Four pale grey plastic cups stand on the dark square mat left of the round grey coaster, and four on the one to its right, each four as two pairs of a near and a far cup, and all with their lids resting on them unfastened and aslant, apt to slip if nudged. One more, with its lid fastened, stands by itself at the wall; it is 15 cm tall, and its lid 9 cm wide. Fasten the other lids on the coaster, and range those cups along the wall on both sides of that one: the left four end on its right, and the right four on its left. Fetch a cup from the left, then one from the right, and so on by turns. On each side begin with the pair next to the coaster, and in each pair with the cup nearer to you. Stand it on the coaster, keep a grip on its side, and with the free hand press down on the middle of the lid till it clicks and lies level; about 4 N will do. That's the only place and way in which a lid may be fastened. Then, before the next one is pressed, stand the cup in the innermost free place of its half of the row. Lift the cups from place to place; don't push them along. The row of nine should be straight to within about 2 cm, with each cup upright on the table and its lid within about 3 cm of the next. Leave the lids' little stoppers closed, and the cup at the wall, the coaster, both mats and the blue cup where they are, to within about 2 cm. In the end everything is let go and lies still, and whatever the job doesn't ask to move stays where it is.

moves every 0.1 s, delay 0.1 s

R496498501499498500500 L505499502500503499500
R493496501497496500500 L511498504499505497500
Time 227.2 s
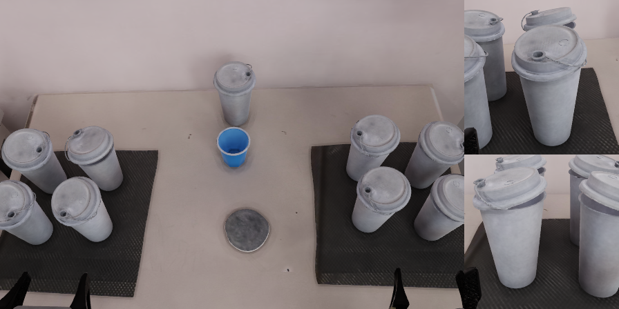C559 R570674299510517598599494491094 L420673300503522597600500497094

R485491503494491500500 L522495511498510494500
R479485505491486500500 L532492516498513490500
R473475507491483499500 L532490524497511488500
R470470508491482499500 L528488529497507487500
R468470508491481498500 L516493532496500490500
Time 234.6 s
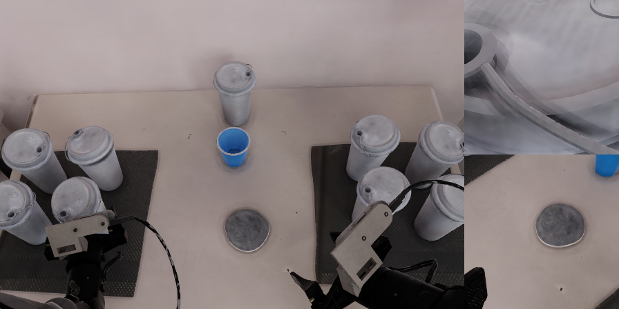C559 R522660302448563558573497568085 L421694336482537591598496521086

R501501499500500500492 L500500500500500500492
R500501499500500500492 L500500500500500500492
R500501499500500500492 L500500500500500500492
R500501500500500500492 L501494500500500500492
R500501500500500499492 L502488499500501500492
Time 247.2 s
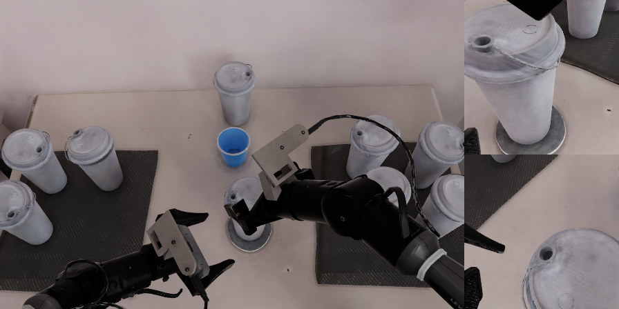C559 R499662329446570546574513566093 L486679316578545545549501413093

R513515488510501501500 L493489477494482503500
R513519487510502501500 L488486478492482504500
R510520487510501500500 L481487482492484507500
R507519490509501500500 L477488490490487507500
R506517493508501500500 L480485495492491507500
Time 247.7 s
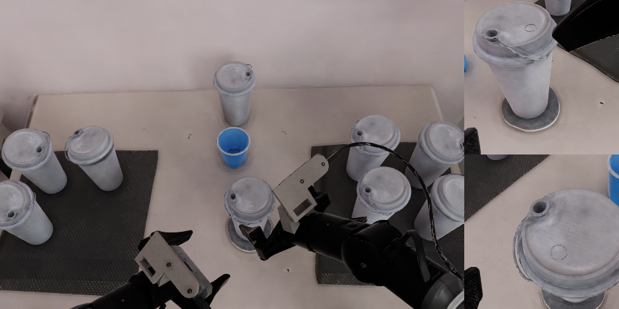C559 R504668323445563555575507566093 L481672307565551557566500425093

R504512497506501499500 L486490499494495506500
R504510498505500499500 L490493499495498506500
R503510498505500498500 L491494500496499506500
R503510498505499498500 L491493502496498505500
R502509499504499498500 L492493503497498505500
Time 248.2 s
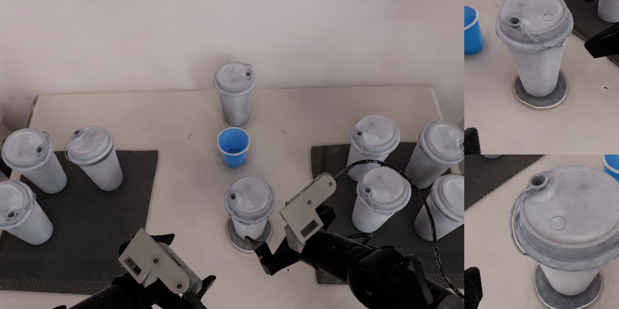C559 R506672320446559560576503565093 L476667305558559557571498429093

R502508500504499497500 L493494503497498504500
R501507500504499497500 L493495504498498504500
R501507501503499497500 L495496504498498504500
R500505501503499498500 L495496504498498504500
R499504502 L494496505498497503500
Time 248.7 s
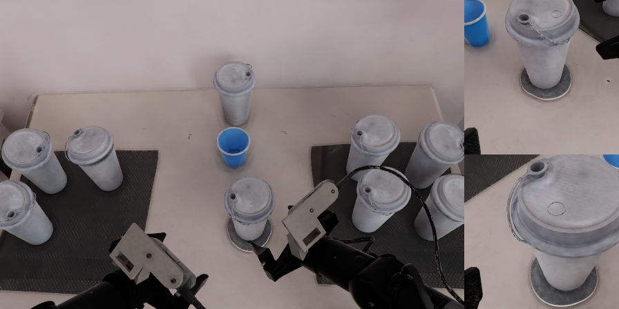C559 R508673319446557562575500566093 L473664305555562555572498431093

R498504502 L495497505498498503500
R498504502 L497500505499498503500
R499504502 L499501505
R499504501 L500501505
R499504501 L500501505
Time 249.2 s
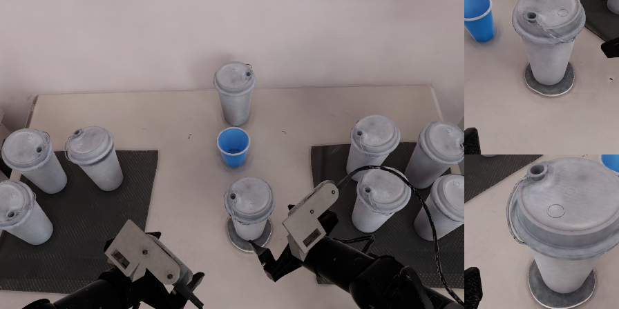C559 R508673319446556563575498566093 L471663305553564556574498432093

R499504501 L500501505
R499503500 L501502504
L501504503
L500504502
L500502501
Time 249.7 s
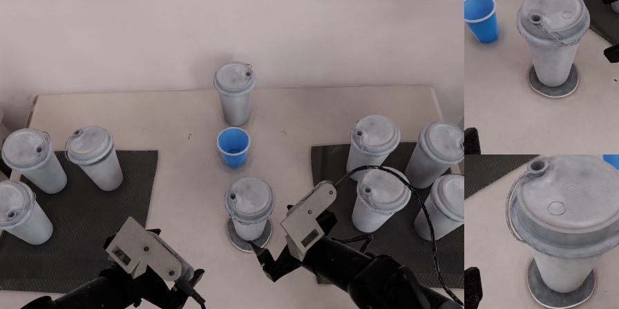C559 R507674319446557563575497566093 L471663306552564556574499433093

hold
hold
hold
R498504505
R495507509
R490512517
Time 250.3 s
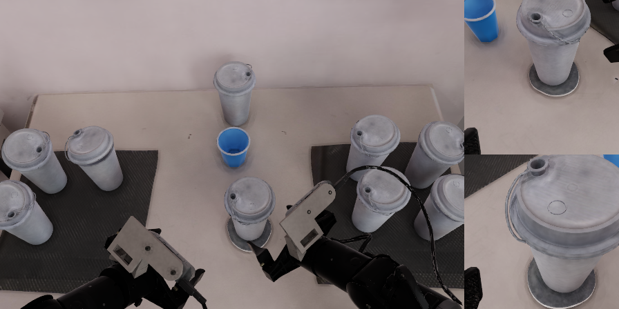C559 R507675320447557562575497566093 L472663306552565556574500433093

R487512522
R489507520
R490504519
R491502517
R492502516
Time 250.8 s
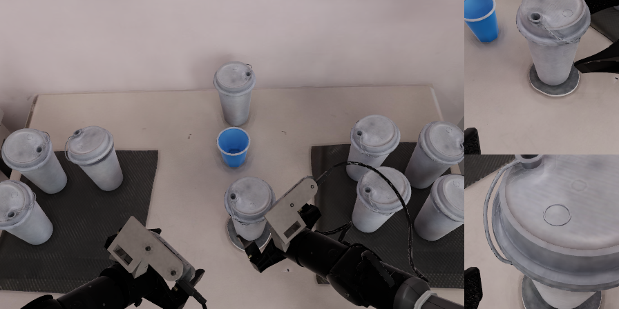C559 R502682325447559562574497567093 L471663306552565556574500432093

R493501514
R495499513
R497496511
R498495510
R498495510
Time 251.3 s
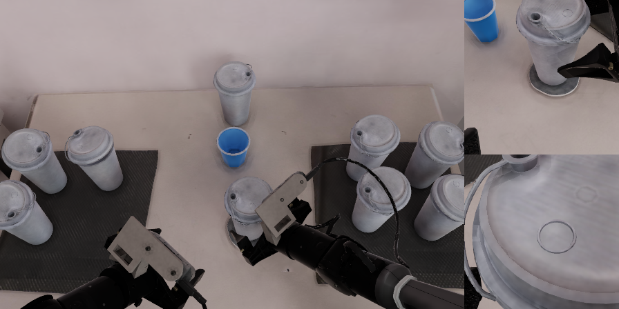C559 R499685329447559561574497567093 L472663306552565556574500432093

R497495511
R497495511502502502500
R499494509502502502500
R500492507502502502500
R501491506
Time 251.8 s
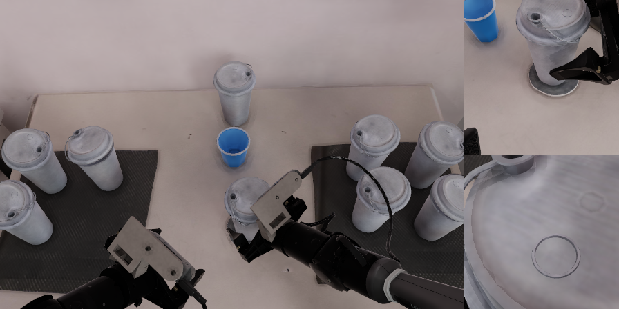C559 R498687331447559561574497567093 L472663306552565556574500432093

R501490505
R501490505
R501490505
R501491504
R501493503
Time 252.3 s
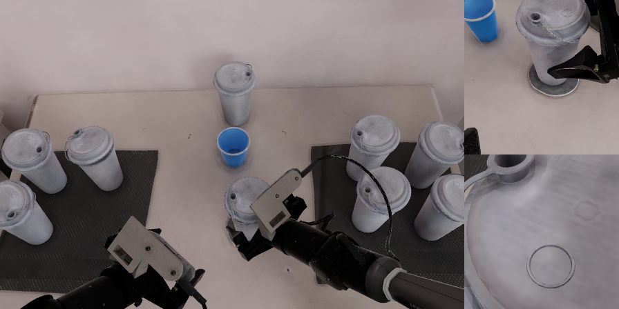C559 R498687331447558562574497567093 L472663306552565556574500432093

R501494502
R501496501
R501497500
hold
hold
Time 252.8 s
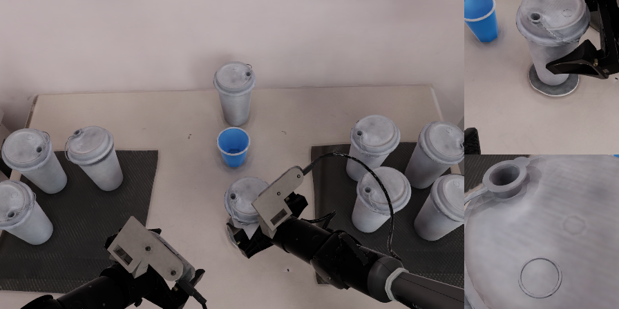C559 R498685332447557563575497566093 L472663306552565556574500432093

hold
hold
R500501500500500500495
R500501500500500500495
R500501500500500500492
R500501500500500500492
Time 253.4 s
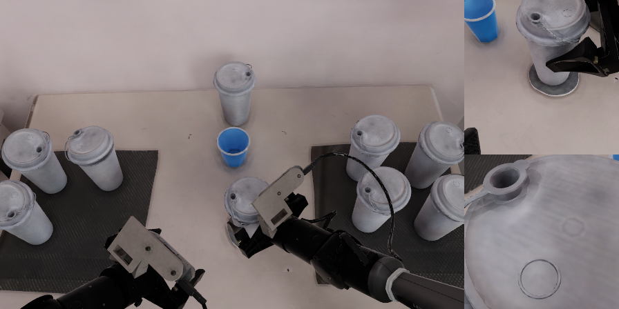C559 R498685332447557563575497566087 L472663306552565556574500432093

R500500500500500500492
R500500500500500500492
R500500500500500500492
R500500500500500500492
R500494501500500500492
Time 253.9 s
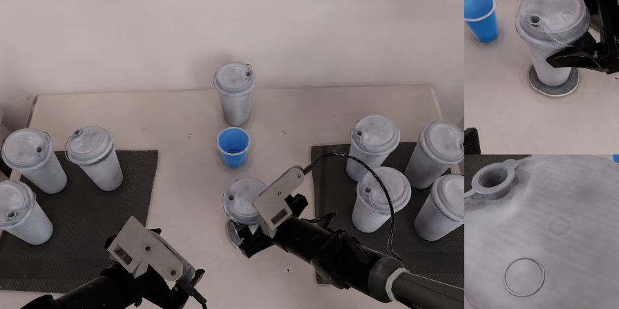C559 R498685332447557563575497566075 L472663306552565556574500432093

R501488502500500500495
R506485513500504500495
R511484523500507499506
R516488532500510499500
R519491537500511499500
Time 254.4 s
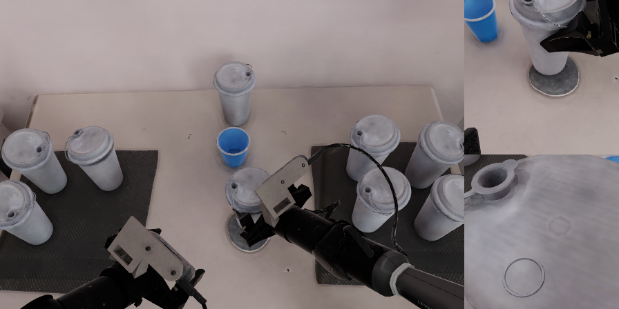C559 R500680337450556566578497562074 L472663306552565556574500432093

R519496538499510499500
R519500539499509498500
R518501539499508498500
R518501540499508498500
R517501541499507499500
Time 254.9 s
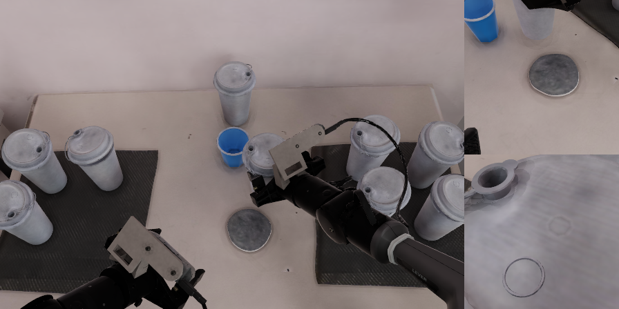C559 R508678353460556572586497550074 L472663306552565556574500432093

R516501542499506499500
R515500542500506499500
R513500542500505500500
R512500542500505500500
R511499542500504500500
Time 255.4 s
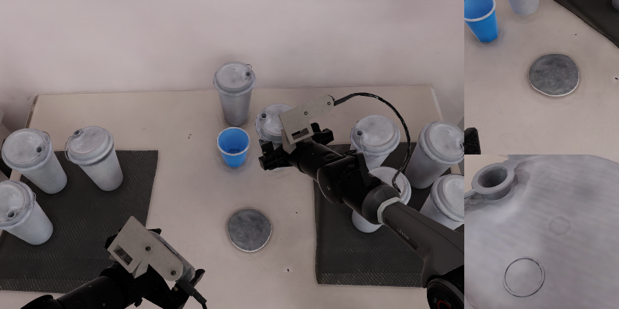C559 R514679371468557576591497541072 L472663306552565556574500432093

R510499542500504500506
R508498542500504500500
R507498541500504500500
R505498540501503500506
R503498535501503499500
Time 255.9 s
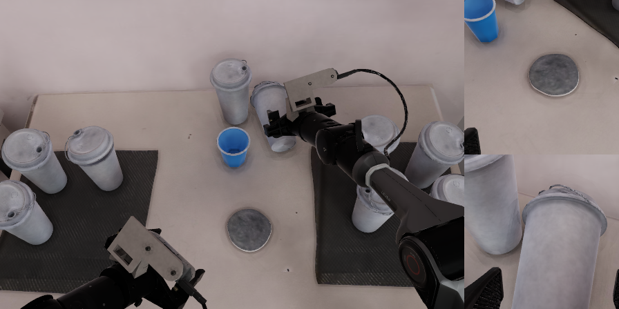C559 R518682390473557578594498534067 L472663306552565556574500432093

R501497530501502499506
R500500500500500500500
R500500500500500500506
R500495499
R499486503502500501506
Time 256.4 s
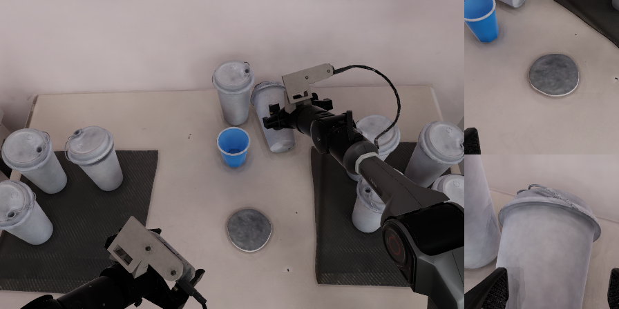C559 R519689397475560576595498532060 L472663306552565556574500432093

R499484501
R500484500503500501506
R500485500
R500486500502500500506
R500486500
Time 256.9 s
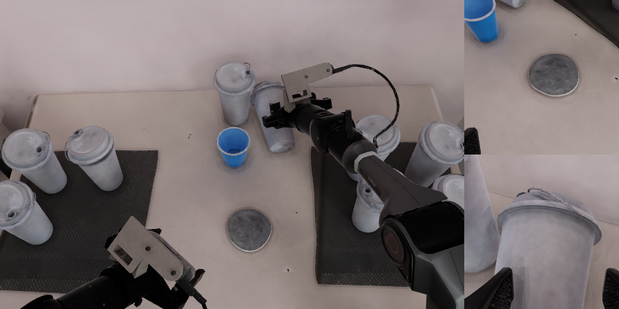C559 R519689398475559577595498532055 L472663306552565556574500432093

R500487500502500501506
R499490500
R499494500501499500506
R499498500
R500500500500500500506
